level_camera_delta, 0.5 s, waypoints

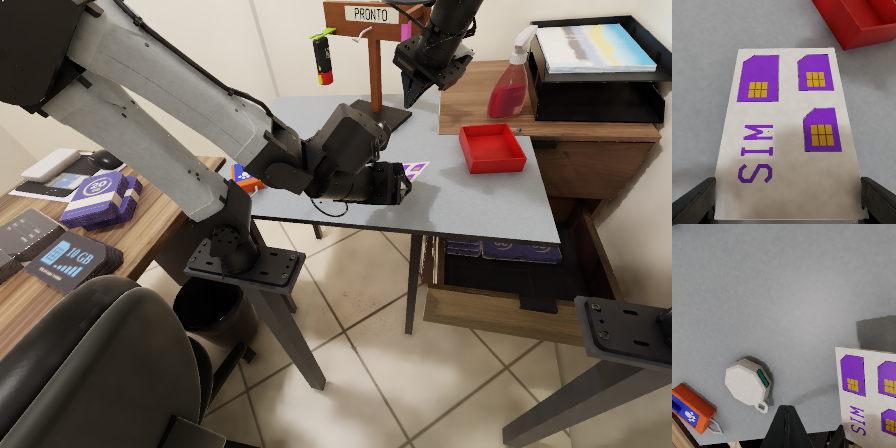R 100 273 543, -29 91 29, 62 41 -66, 0. L 47 374 429, 58 61 53, 80 -33 -50, 67. Camera 438, -10 73 68, 99 14 0

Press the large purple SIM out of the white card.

R499575497476477467500 L534537531535499525459
